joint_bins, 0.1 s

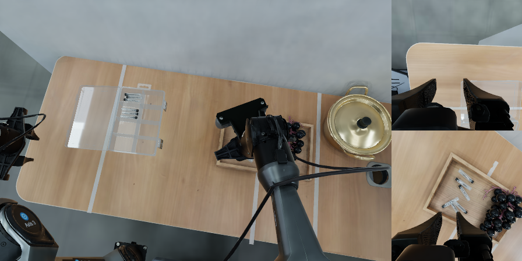R joints 13 98 -66 -2 58 -15, 323 -85 95, 10 1 -99, 49 -87 4, 27. L joints 50 106 -80 0 67 -43, 225 445 99, 3 3 -100, 100 7 3, 49. Camera 165 8 750, 27 5 -96, 18 -98 0

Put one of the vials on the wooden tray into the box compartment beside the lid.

128 128 128 128 128 128 67 128 128 128 128 128 128 129
